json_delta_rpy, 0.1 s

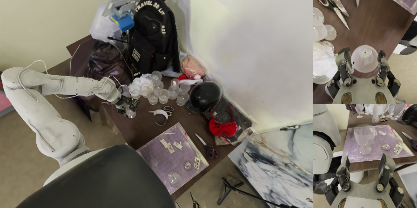R 167 -262 78, 25 93 -26, 96 -26 0, 88. L 262 305 94, 15 -47 -87, -94 -34 2, 75. Camera 206 0 997, 22 24 -95, 74 -67 0

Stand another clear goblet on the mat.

{"left": {"position": {"x": 0.0, "y": 0.0, "z": 8.8}, "grip": 0.59}}
